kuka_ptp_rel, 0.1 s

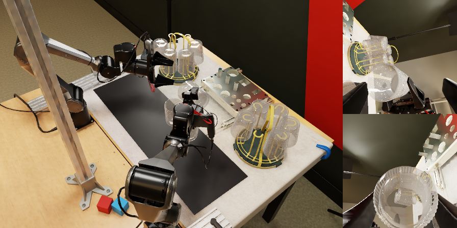R joints 39 67 -22 -33 5 80, 310 -63 226, 83 54 -12, 1 -23 -97, 70. L joints -24 64 -24 -34 27 -79, 298 68 262, 61 -80 -2, -13 -13 98, 99. Camera -220 -611 969, 41 54 -74, 79 -61 0

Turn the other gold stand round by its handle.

R: PTP_REL {A1 -3.18, A2 -1.68, A3 -3.85, A4 9.05, A5 -0.37, A6 -7.51}
R: GRIP(28.4)
L: PTP_REL {A1 1.54, A2 2.90, A3 -6.16, A4 6.83, A5 -1.81, A6 9.51}
L: GRIP(95.5)
